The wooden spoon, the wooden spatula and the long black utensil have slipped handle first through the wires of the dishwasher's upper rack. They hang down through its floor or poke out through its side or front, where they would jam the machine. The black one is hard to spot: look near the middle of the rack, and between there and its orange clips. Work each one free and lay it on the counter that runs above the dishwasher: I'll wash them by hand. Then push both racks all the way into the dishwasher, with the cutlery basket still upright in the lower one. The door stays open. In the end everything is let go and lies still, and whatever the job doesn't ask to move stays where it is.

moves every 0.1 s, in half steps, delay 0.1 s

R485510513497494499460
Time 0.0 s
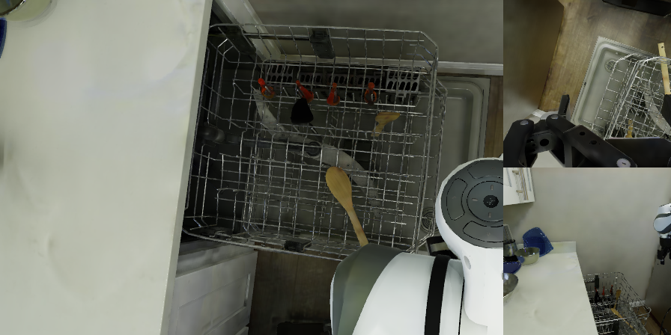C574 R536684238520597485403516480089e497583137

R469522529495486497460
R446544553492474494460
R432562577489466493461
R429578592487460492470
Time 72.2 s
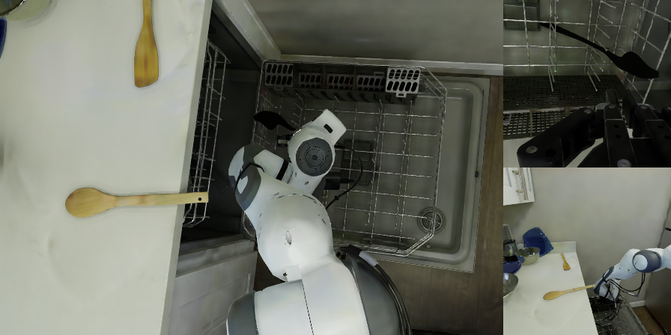C574 R453805299480594526402480500012e478657216

R530336495514498491524
R517338494516498491515
R504340501516498491507
R496344506516498491500
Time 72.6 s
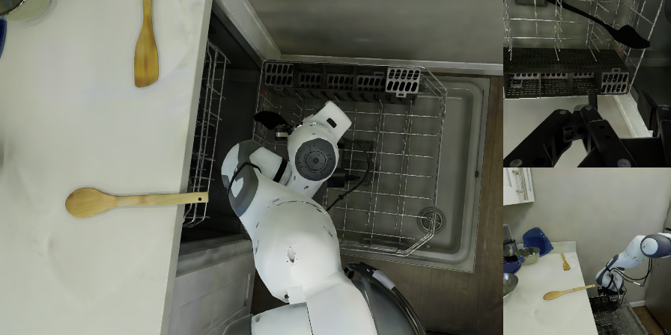C574 R458779302482592534402482499044e481636212

R483346514515500489500
R475350519515502489500
R459354524516502491500e429422424
R448356527515504493500e432434425
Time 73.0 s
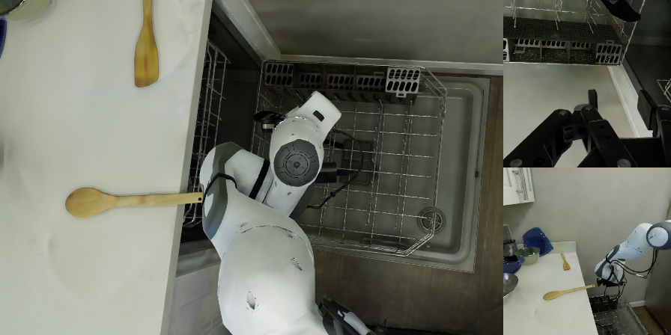C574 R456756305486590542401486497044e476621203

R443362533515502493500
R441366538515502493500
R434372542515502493500
R425374547515502493500
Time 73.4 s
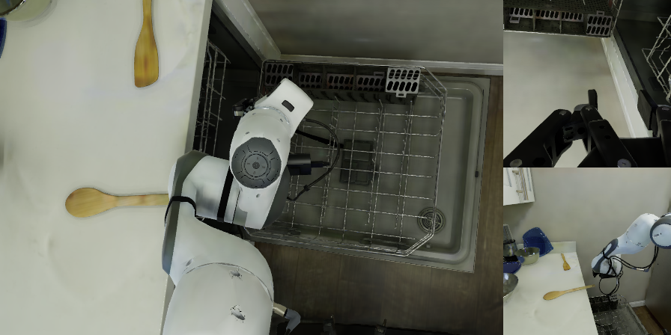C574 R448735310489587549401489497044e467612192

R412378554515502493500
R403380563517500493500
R394382570518500492500
R390386576518500492500
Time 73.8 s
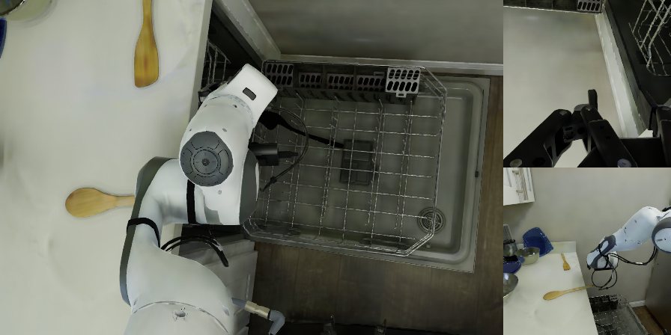C574 R437717315492584554400492499044e458609184

R384394582520500491500
R375400587522498489500
R365410590524498488500
R358414592523498486500
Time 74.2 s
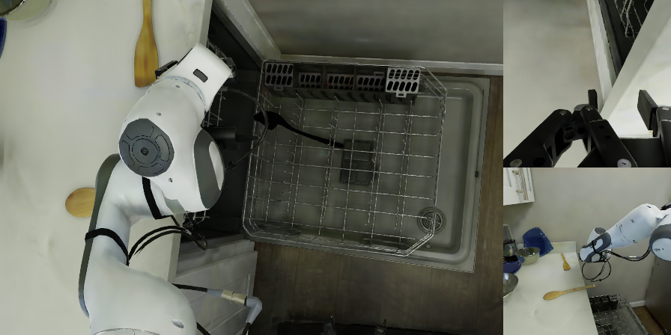C574 R424702323494580559400493500044e451611180

R351428592523498486500
R349440591523496486500
R356464582521496487500
R365484575519494488500
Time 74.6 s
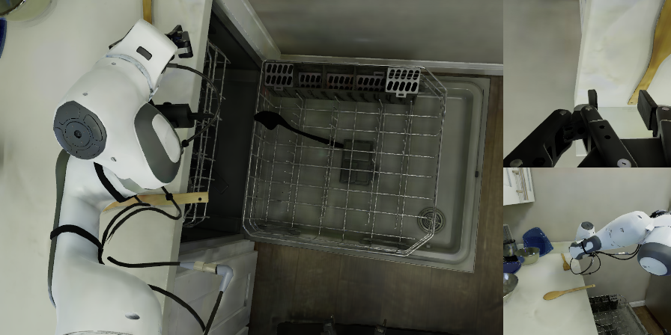C574 R409691333498576565400495502044e444620182

R380512564516494491500
R394530555512494492500
R415540542510492492500
R426544532508492493500
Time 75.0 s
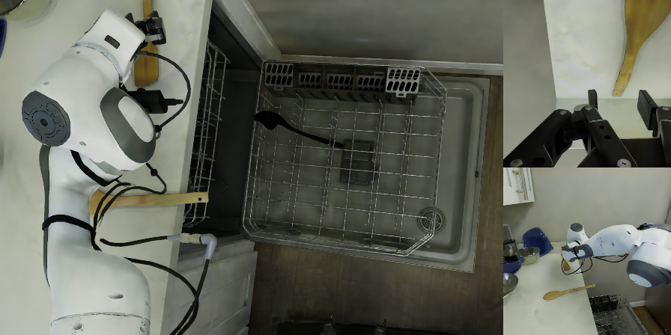C574 R399693340500573568400498503044e440632187

R435530521508492493500
R439514511507490496500
R441502505505490496500
R444494501505490496500
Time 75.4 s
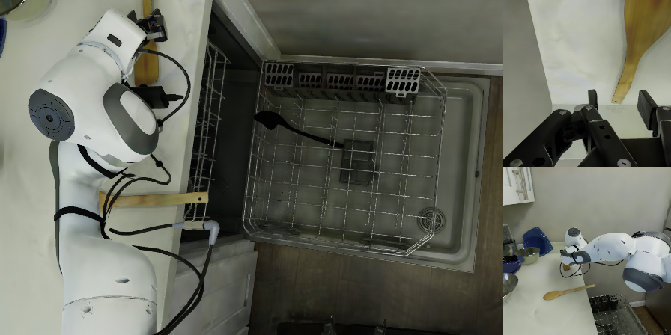C574 R398698343502572569400499503044e439638190

R445494499505490496500
R445496499505490496500
R449496500505492496500
R460494498504494499500
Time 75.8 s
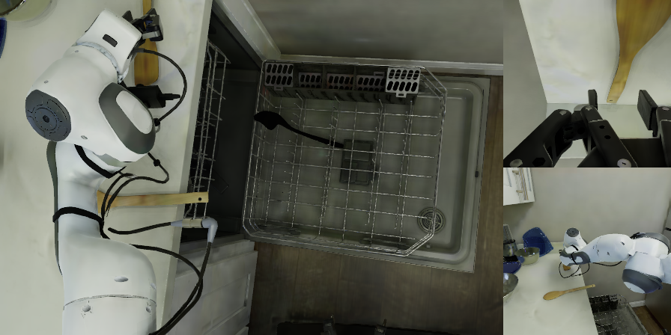C574 R395698343501572569400500502044e439640191

R475492500
R490490501
R498492501
R502494499
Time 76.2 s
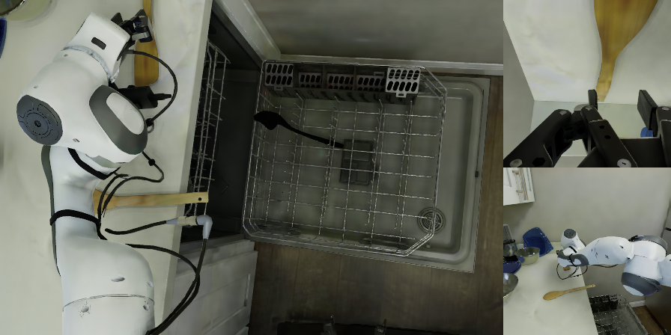C574 R390698343500571571400501499044e439642191

hold
hold
R501502497
R501502497
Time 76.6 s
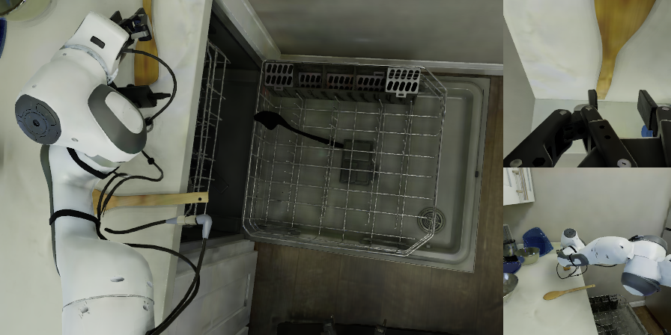C574 R391697344500571571400500499044e439642191

R501502497
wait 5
R501518508
R502534518
R501548529
R496556539
R492556540
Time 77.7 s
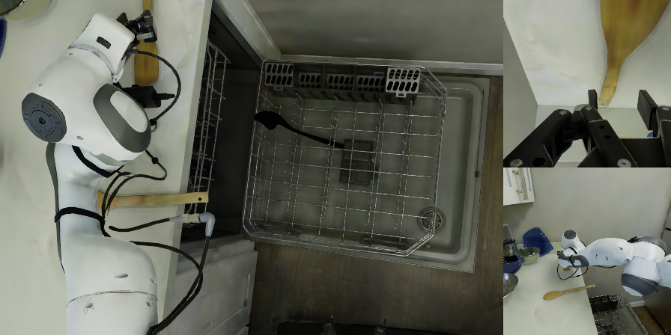C574 R392700344501571570400501500044e439644192

R489554537
R486538528
R483532520
R483528514
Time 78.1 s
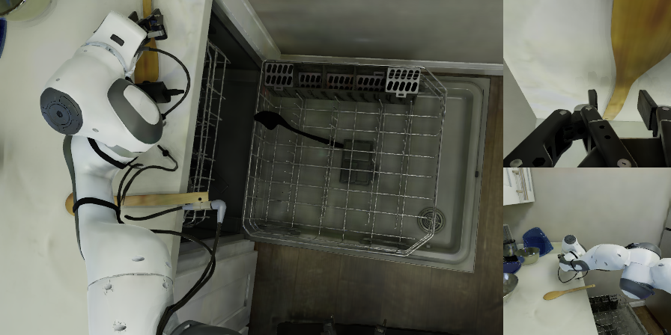C574 R393709348502571570400501501044e441652197

R484522509
R486516509501496504460
R489510510501496504460
R490504509501496504460
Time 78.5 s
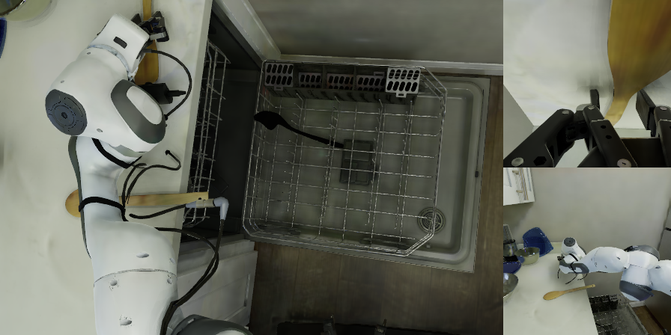C574 R392712348501571570400502500037e442655198

R490504509501496504468
R490504509501496502477
R490504508501496502481
R492496507501496502481
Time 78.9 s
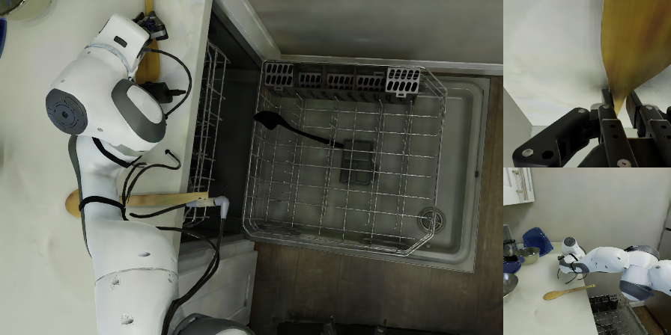C574 R392712349501571570400501500020e442655198

R496488506501498502481
R497480503
R498472501
R497476499
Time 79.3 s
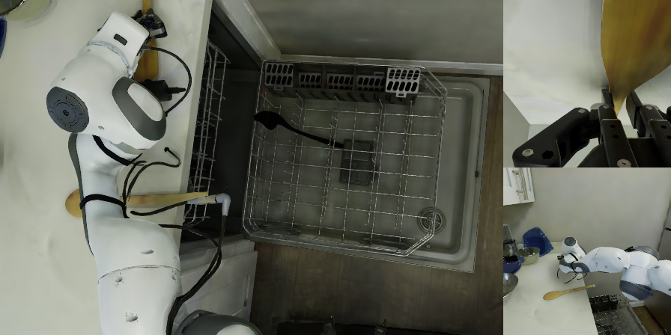C574 R391711350499571571400499500020e443656199

R501482497
R503484497
R505486496
R505486496
R505486496
R505488496
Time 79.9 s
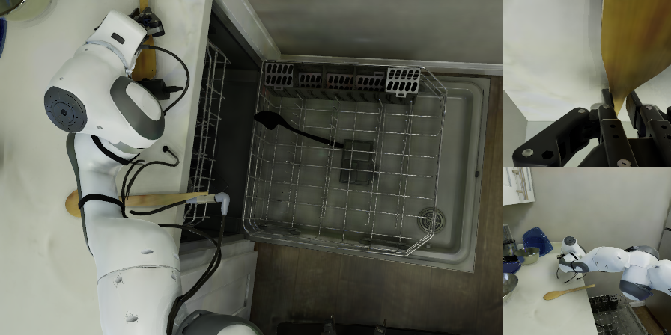C574 R390710350499570571400499499020e443656199

R505492496
R503496497
R503500497
R503504497
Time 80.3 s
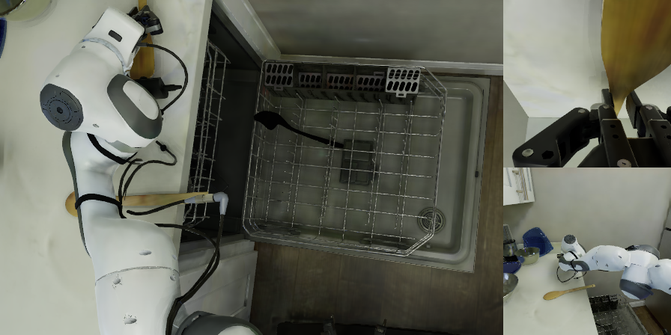C574 R391708350499571571400499499020e443655199

R503504497
R501504497
hold
hold
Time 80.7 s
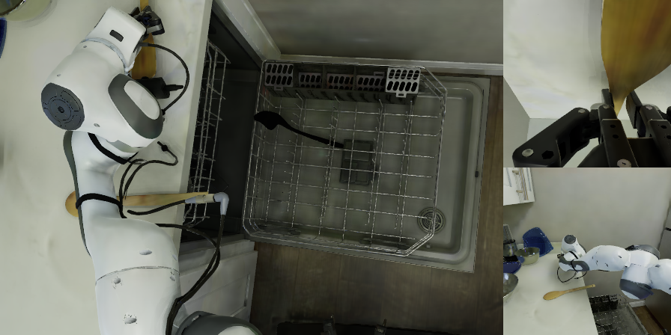C574 R391709350499571570400500499020e443655199

hold
hold
hold
hold
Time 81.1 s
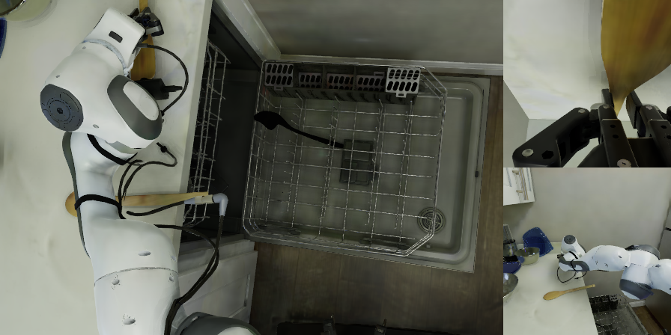C574 R391709349499571570400500499020e443654198

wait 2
R500492475502486499490
R498486448502474499490
R498488416500464500490
R498492389496460499490
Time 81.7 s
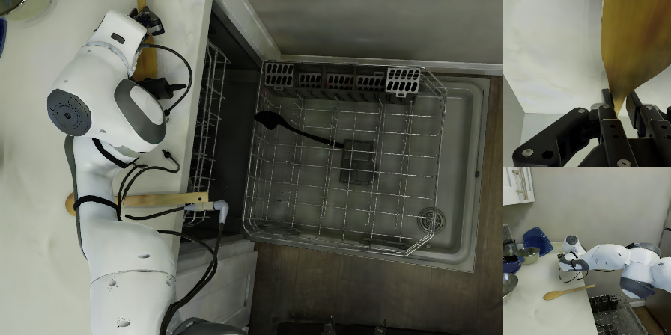C574 R391707348494569572400500492020e442650196

R499496399492468501490
R499496393491466499490
R501492392494462500490
R505490417496470501490
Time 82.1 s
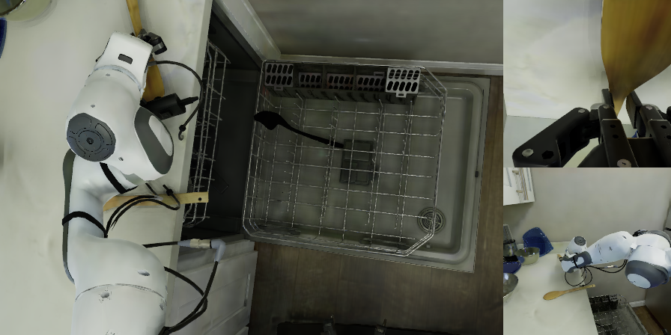C574 R389708336482570569403501474020e442634190

R509486417498468501490
R510480415498464501490
R513480435501472502490
R516476432501470502490
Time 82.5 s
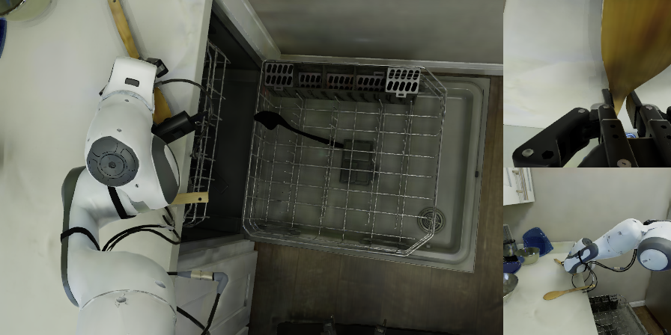C574 R388709322471572563409501458020e449622188

R517474429501466502490
R516476446501474504490
R522472445503472503490
R525474439503470503490
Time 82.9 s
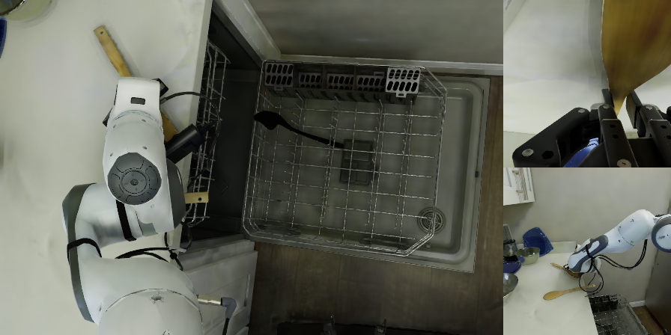C574 R386709310460572556418499443020e461613190

R524476457503476501490
R527476453504474501490
R525476448504472501490
R524476465505478503490
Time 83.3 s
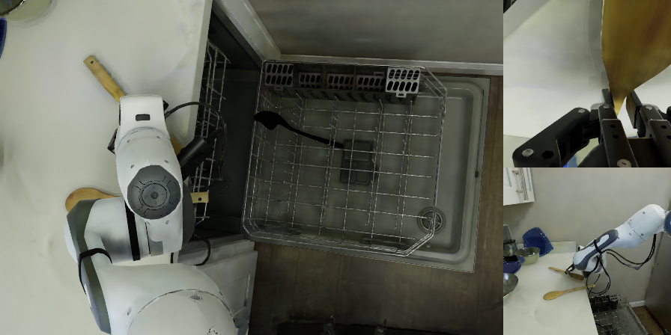C574 R386709298451573548429499430020e473608191

R528476462505476503490e594486512
R528474457505472503490
R527476474503480503490
R527476472503478503490
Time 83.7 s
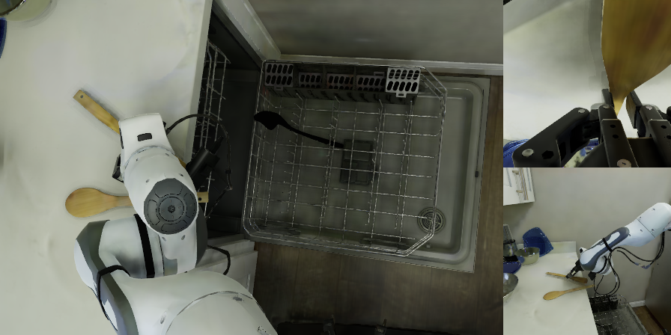C574 R385709286444573540442499419019e484605192

R522478472504476505490
R518476486502480506490
R518476492502482506490
R516474499502484506490
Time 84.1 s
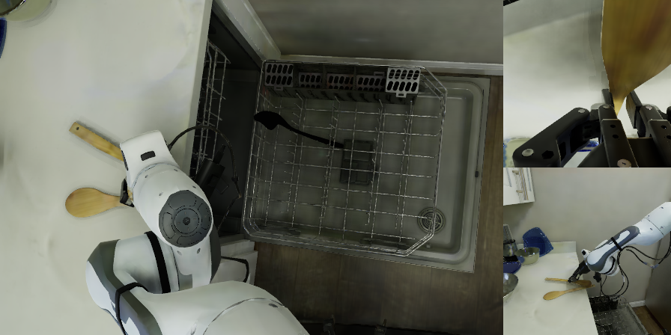C574 R386709276440573532453500412019e492604191

R514474506502488508490
R514472512501490508490
R514474518501492508490
R515472527501496508490
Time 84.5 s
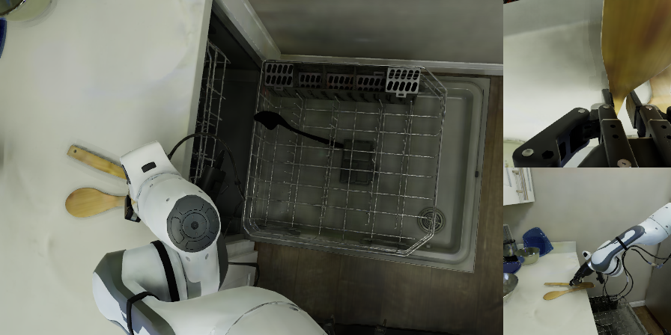C574 R386710268437574524464500407019e498604191

R514472531502498508490
R515470539502502508490
R513470540502502508490
R514470542502502508490
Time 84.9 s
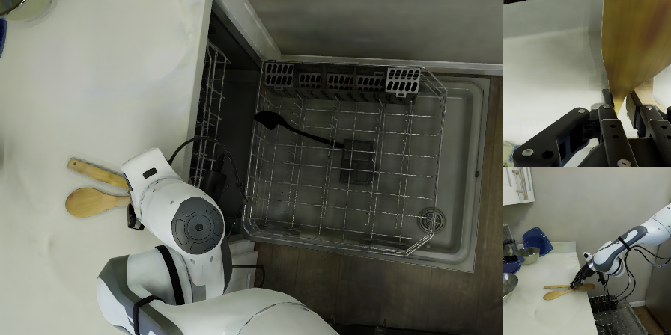C574 R386710264436574521469500405019e500604191

R515470539502500508490
R514470542502502508490
R515468548501504508490
R513468555501506508490
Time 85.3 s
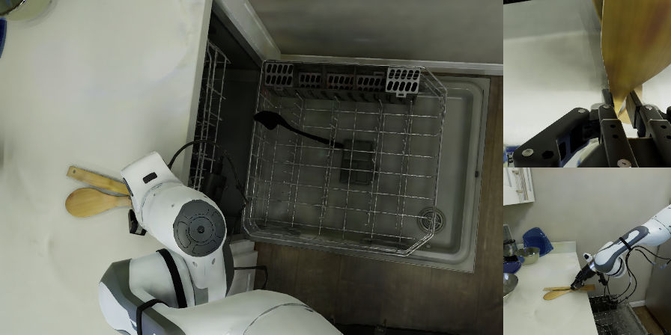C574 R386711261435574519472500404019e502604191

R514466556502508508490
R513466559502508508490
R513466559502508508490
R511468553501508508490
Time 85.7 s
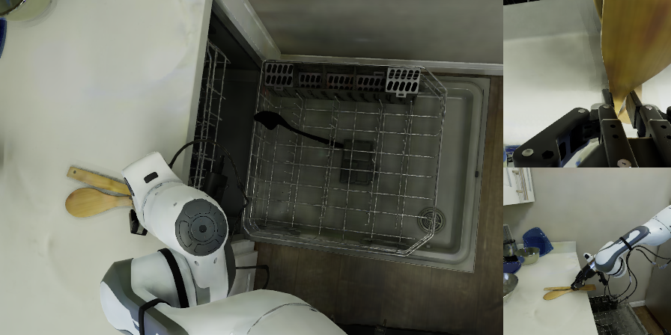C574 R387711261435574518473500404019e502604191

R504476539498506507490
R496486520497504505490
R494494506
R492500496
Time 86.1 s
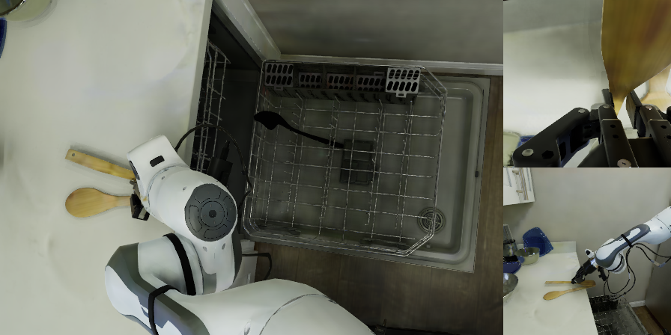C574 R389707269433571521470500405019e505606192

R496502495
R499502496
hold
hold
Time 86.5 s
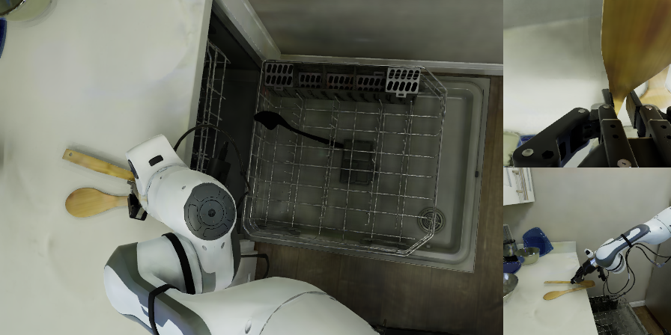C574 R388706268432571521469499405019e506606193

hold
R504502501
R504502501
R504502501
R504502501
R504502501
R504502501
hold
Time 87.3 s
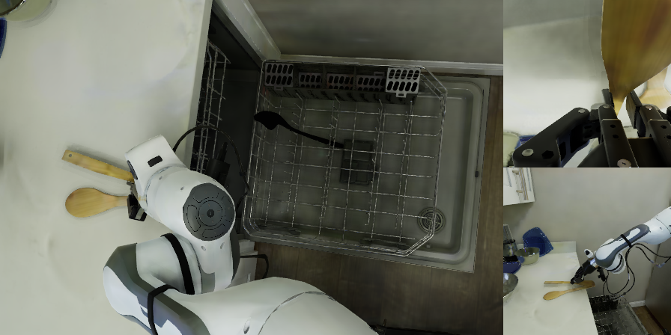C574 R388707268432571521470499405019e505606193

hold
hold
hold
hold
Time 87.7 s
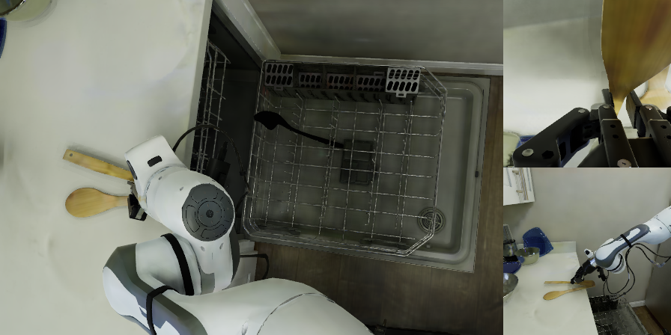C574 R388706268433571521470499405019e505606193

hold
hold
R500510500
R501518502500502500490
R501524504499504498490
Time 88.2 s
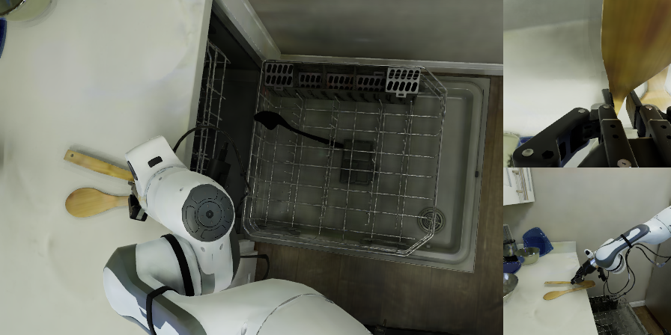C574 R388707268433572521469499405019e505606193

R499526504
R496518506
R496510506
R494502506501504504514
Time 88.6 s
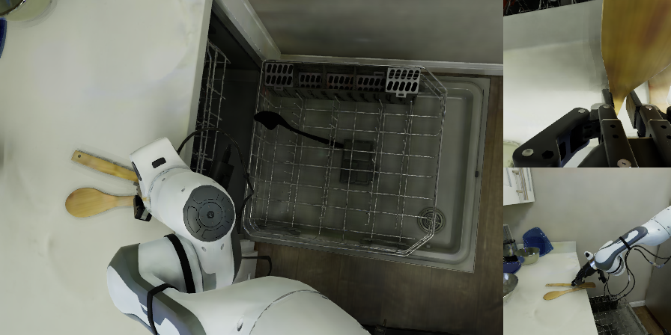C574 R389711268435573521469499405019e503606193

R494500506501504504514
R496500506501502504514
R495502504501502502507
R494502502
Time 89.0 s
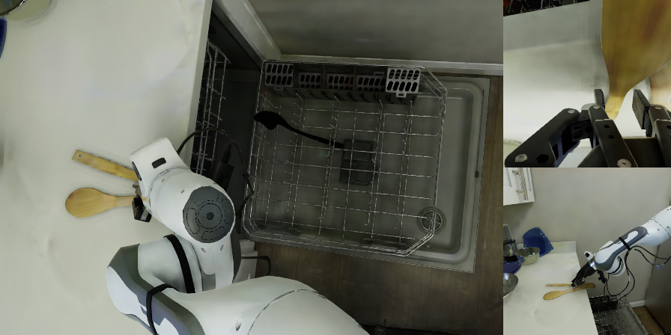C574 R389711268435573522468500405033e503606193

R494502502
R496502501
hold
hold
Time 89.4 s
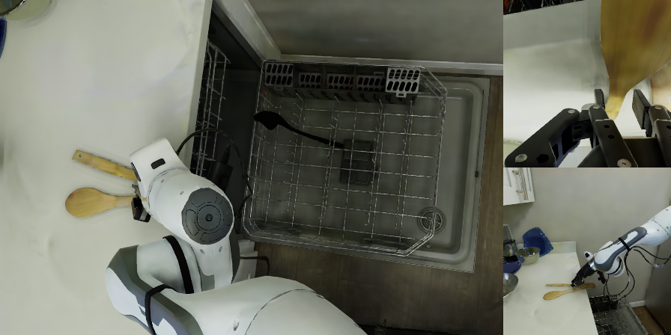C574 R388711269435573523467500406033e502606194

hold
hold
hold
hold
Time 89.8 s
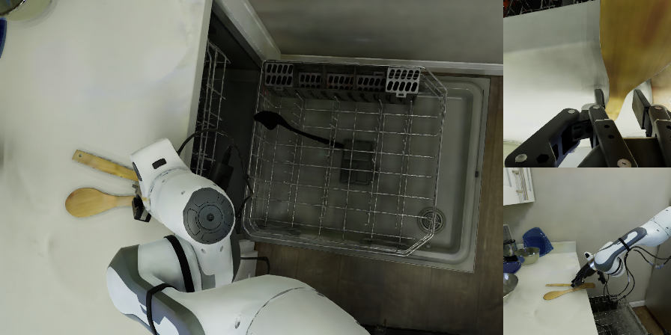C574 R388711269435572522467499406033e503606194

R506474500
R513452496
R532436488492502509515
R551428477485506513515
R569448467475512521512
R575470459468514525500
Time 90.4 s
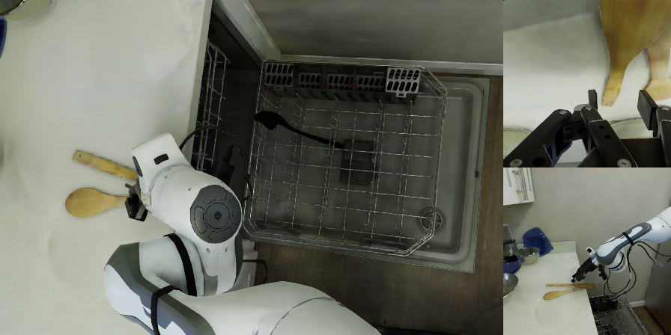C574 R391702269431569523463494407046e509606191

R567486453464516531500
R558488452461516536500
R550484454460518540500
R547478457461518542500
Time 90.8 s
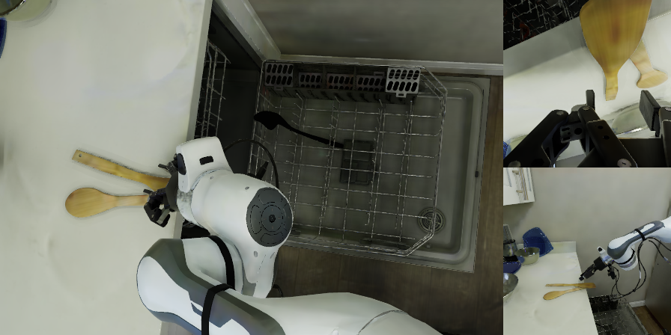C574 R402701266425563520456474414048e525609188

R547472457462518544500
R547468457464518543500
R548464459464518545500
R548462459464518545500
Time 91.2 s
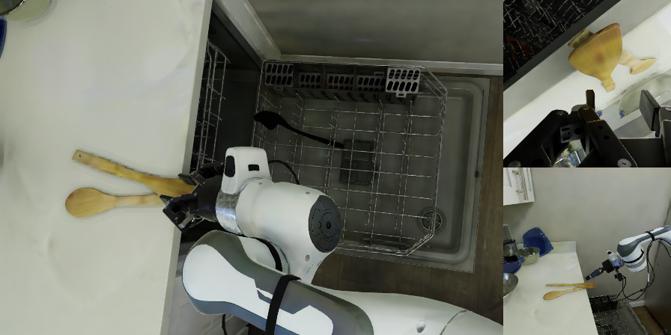C574 R411701262417552518453450427048e541619186

R548460461464518545500
R546458462464518545500
R546460462466518545500
R545462462466518545500
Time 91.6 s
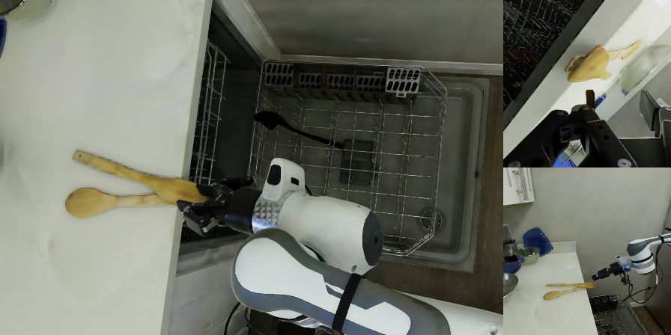C574 R419700258410540520456430444048e555631181

R541470466466518545500
R538478469468520544500
R534492474468520544500e566636437
R531500477469522546500
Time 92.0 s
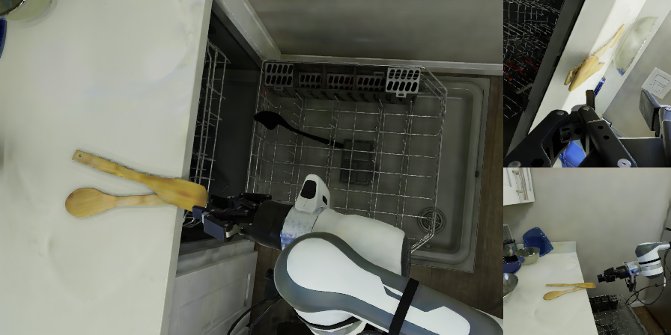C574 R425701254407527524466414463048e566645173

R524508484469522546500
R519510488471524545500
R513496494481518533500
R508494498485516530500e512602458
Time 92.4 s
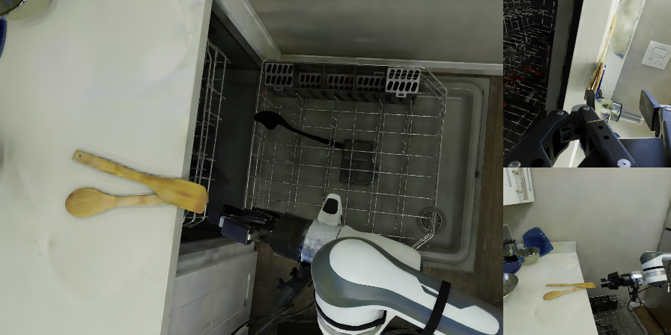C574 R429707251406515530479404483048e571663167

R508492499489514525500
R508498499492512521500
R511498503495510518500
R513496506497510516500
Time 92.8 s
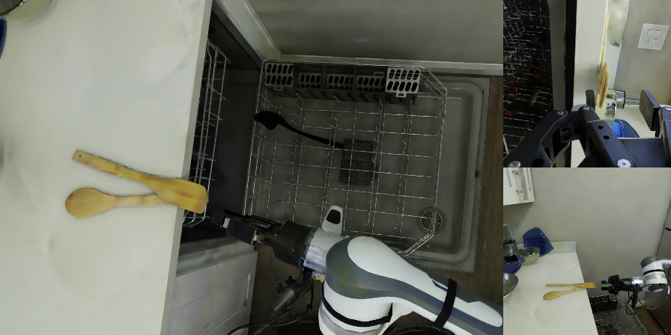C574 R428710250406508534489401495048e572675163

R513494508499510515500
R514490510502510512500
R513492508502510512500
R513492508500510513500
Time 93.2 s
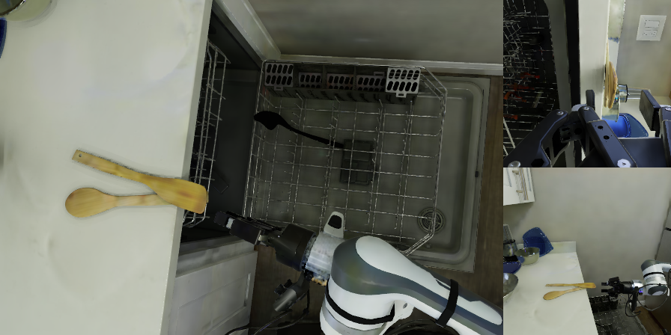C574 R429713250407505537494400500048e572681161

R514492510502508512500
R514486512505508509500
R514482512508506506500
R512476511510504505500
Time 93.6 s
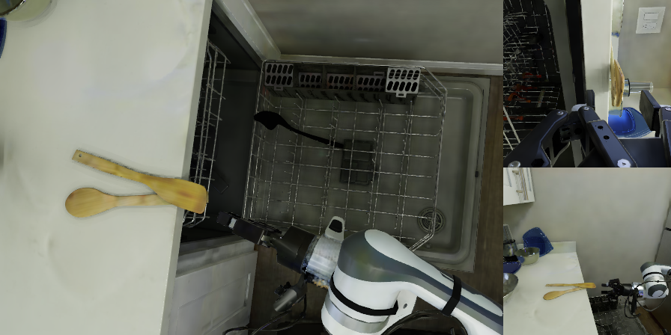C574 R429715249408504539498400505048e571684160

R512472511510504505500
R512472511510502505500
R512470511510502505500
R512474511508502504500
